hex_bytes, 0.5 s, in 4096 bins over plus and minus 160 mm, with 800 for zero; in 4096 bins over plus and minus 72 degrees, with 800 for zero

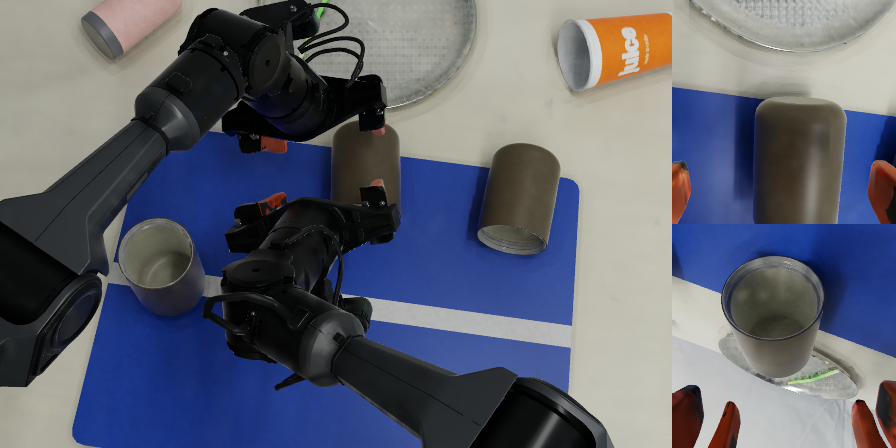R -6 878 378, 25 67 70, -94 34 1, 99. L -9 883 461, 33 93 16, 94 -34 2, 99. Camera 993, 0 93 37, 100 0 0

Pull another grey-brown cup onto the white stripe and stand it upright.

81C7D083B8058047FA00D8138418327FB7FA814014
